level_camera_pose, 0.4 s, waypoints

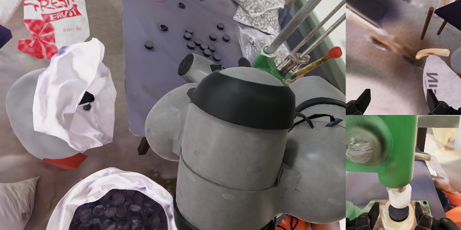R 495 624 498, 90 42 11, 12 0 -99, 61. L -583 295 -97, -27 89 38, 82 0 58, 89. Camera 690, 25 82 51, 96 -29 0
R624656375590542511512500401061 L354574226473589538582500558089

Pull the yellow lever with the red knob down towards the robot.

R607636373583554512521491403061
